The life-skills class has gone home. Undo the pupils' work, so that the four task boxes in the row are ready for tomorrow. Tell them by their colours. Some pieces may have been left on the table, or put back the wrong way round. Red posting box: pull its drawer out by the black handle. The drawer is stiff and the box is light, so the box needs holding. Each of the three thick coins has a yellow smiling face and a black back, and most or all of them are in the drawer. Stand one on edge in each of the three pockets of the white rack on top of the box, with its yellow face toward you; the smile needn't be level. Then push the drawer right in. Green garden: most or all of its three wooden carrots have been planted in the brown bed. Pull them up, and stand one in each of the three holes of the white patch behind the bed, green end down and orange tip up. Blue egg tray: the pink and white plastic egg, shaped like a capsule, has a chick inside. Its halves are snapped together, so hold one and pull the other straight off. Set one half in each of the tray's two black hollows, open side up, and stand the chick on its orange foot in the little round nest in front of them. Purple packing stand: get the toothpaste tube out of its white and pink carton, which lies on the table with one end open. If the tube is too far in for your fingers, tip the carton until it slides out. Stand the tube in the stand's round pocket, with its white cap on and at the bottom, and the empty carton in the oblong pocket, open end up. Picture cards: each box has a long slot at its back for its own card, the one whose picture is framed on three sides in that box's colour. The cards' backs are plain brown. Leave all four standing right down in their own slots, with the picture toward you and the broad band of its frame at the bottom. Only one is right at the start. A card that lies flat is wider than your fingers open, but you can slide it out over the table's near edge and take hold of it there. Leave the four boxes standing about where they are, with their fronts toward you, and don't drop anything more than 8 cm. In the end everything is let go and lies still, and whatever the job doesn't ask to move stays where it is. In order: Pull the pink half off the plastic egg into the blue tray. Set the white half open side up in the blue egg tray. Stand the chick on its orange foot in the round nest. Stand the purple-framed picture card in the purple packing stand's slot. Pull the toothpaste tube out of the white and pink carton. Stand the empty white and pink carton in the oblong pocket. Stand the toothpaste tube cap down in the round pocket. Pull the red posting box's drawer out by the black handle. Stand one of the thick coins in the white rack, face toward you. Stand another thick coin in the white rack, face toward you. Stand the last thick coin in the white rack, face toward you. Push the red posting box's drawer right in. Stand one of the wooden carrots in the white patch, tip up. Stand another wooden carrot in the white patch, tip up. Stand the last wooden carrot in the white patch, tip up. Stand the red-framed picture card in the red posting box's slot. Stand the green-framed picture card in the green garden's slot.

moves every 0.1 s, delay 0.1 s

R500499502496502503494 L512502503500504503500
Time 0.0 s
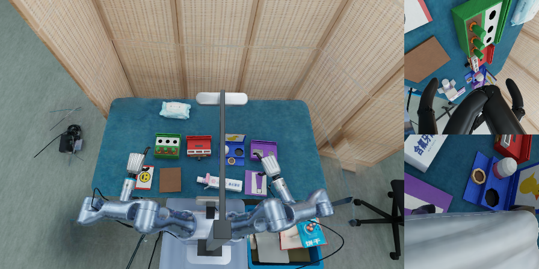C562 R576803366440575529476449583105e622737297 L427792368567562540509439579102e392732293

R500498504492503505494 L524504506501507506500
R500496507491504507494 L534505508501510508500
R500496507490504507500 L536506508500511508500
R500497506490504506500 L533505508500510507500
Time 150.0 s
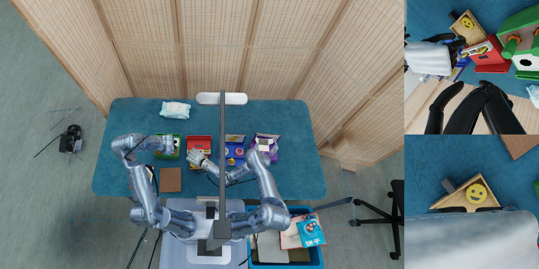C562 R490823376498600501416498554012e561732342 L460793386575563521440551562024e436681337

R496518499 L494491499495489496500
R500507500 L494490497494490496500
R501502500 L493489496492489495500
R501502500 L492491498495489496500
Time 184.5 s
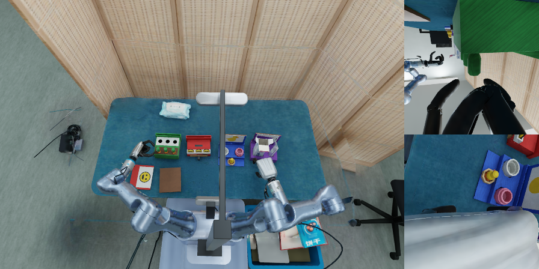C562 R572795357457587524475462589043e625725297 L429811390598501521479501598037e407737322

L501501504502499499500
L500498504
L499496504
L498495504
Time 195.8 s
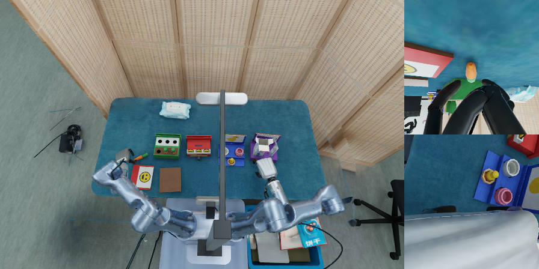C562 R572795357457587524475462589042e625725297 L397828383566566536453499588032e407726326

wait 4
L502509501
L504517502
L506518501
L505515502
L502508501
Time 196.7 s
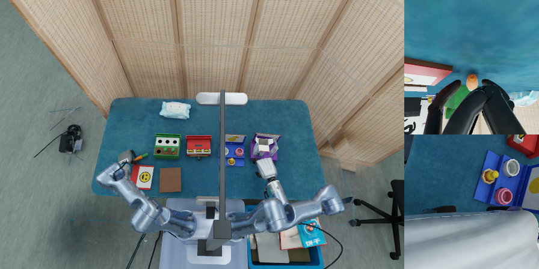C562 R572795357457587524475462589042e625725297 L399834384566566536453499588032e408731326

L500503500
L499500500500499500477
L499500500500499500477
hold
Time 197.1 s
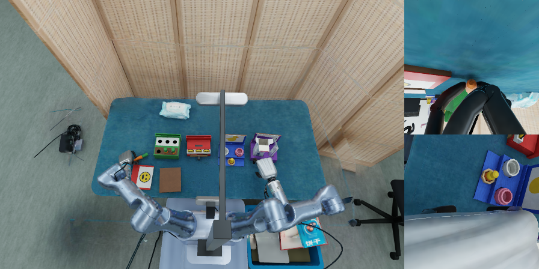C562 R572795357457587524475462589042e625725297 L399835384566566536452499588015e409732326

hold
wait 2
L500485500
L501471500
L506460508501503507500
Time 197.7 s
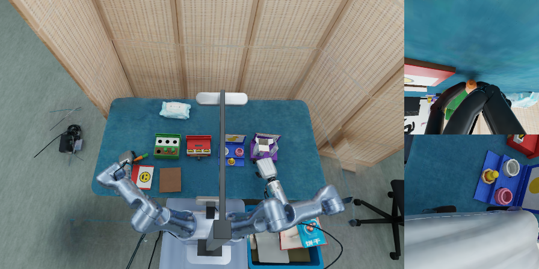C562 R572795357457587524475462589042e625725297 L400832383566566536452500588015e409728327

L514458511499506513500
L521461515499507515500
L519465515500507516500
L519471514500507516500
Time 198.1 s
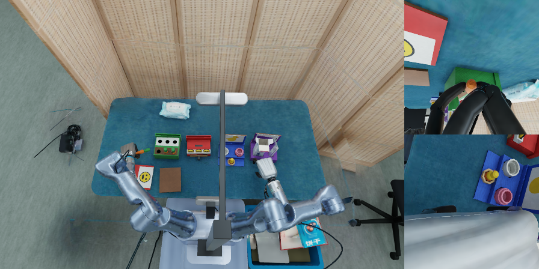C562 R572795357457587524475462589042e625725297 L406816387555578529461493592015e413714334

L518473515500507517500
L520477515500507517500
L521480515501507517500e524493512
L522483514500507517500e525498512
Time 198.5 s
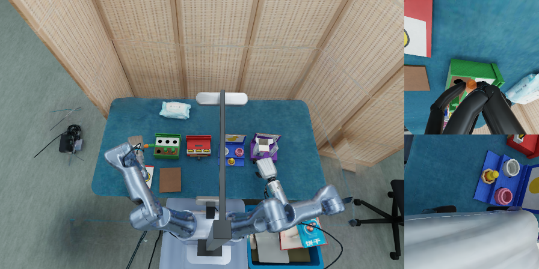C562 R572795357457587524475462589042e625725297 L413806393535591523474485596015e424708341

L524485514500506516500
L527486515500506517500
L528488514500506517500
L528489514500506517500
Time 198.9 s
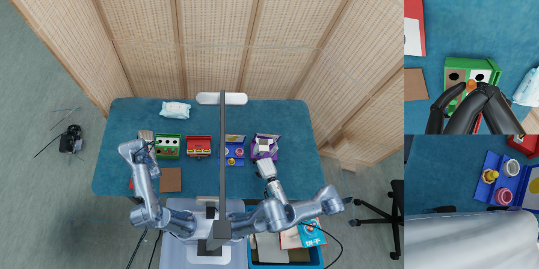C562 R572795357457587524475462589042e625725297 L422801398512597520488482598015e436708345

L526491513500506517500
L527492512499507517500
L526493511498507517500
L526494510499507516500
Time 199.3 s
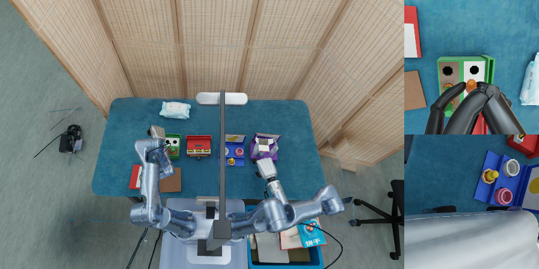C562 R572795357457587524475462589042e625725297 L433797403488598518503482598015e451710348

L525496509499507516500
L524498507498507517500
L525499506498507517500
L526501505498506517500
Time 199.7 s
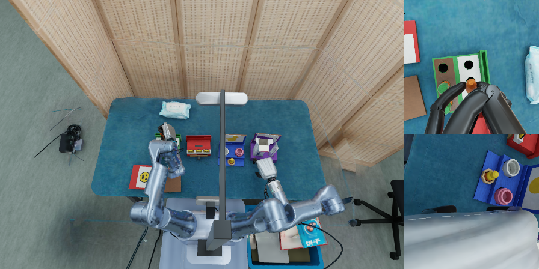C562 R572795357457587524475462589042e625725297 L443796406465592518517488598015e464714347

L527502504498506517500
L525504503498505515500e520517492
L522505502498504512500e515516493
L517505502499503509500
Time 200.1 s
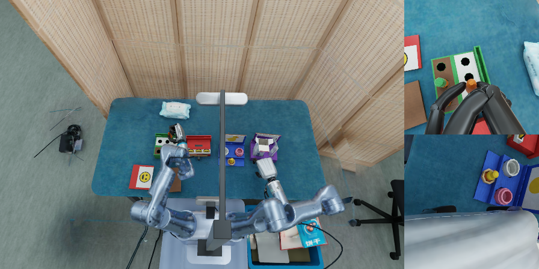C562 R572795357457587524475462589042e625725297 L453796408444581518527497596015e474720344

L510503501499502505500
L504506500
L501507501
L500509500
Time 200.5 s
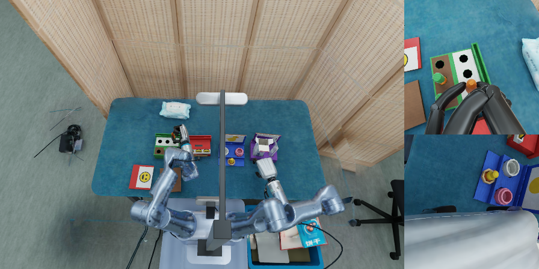C562 R572795357457587524475462589042e625725297 L456799408440578519529499596015e477723342

L500508500
L500507501
L500507501500500501500
L500507501
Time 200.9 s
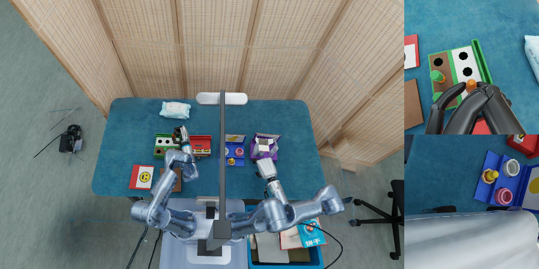C562 R572795357457587524475462589042e625725297 L457802408440578519529500596015e477727341

L500504500
hold
hold
hold
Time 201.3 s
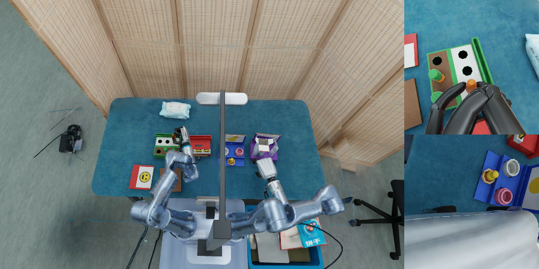C562 R572795357457587524475462589042e625725297 L457803408439577518529500596015e478729340

L499502500501500501500
L500505499
L500507498
L499506499
L499506500
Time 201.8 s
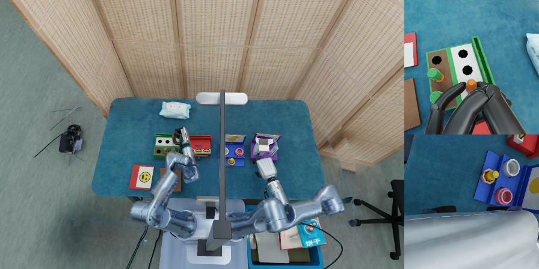C562 R572795357457587524475462589042e625725297 L457805408439577519529499596015e478731340

L500508500
L501507500
L500508500
L500509500e493508500
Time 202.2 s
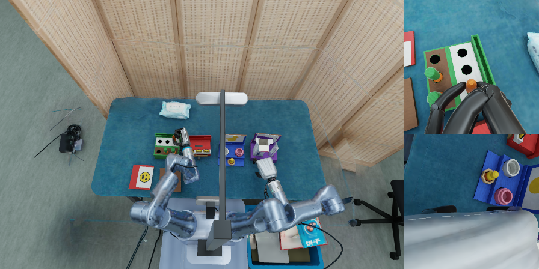C562 R572795357457587524475462589042e625725297 L457807408439576519529499596015e477734339

L500507499e492508500
L500507499
L500508500
L501507500
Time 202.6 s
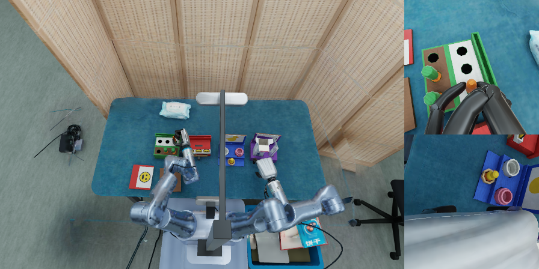C562 R572795357457587524475462589042e625725297 L457810408439576519529499596015e475737338

L500507500
L500507500
L500507500
L500507500
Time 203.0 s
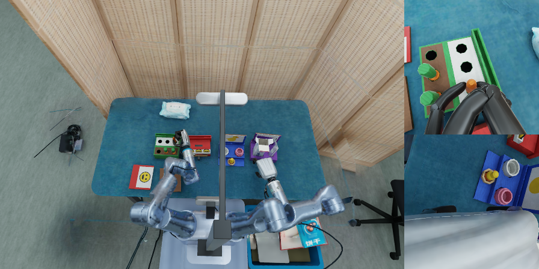C562 R572795357457587524475462589042e625725297 L457813408439577519529499596015e475740337

L500507500e493508498
L501506500e492507499
L500504500
hold
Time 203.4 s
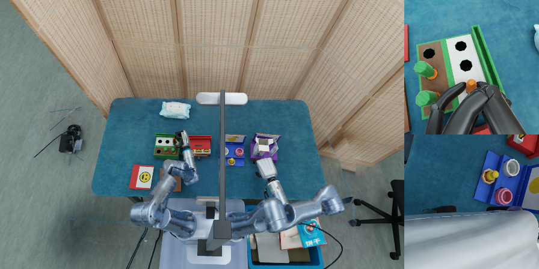C562 R572795357457587524475462589042e625725297 L457815408438576519529500596015e473742337

hold
hold
hold
L501500500500500500524
L501500500499500500524
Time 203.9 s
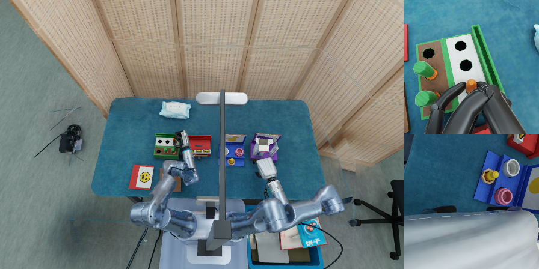C562 R572795357457587524475462589042e625725297 L457815408438576519529499596016e473742337

L500500500499500500511
hold
hold
hold
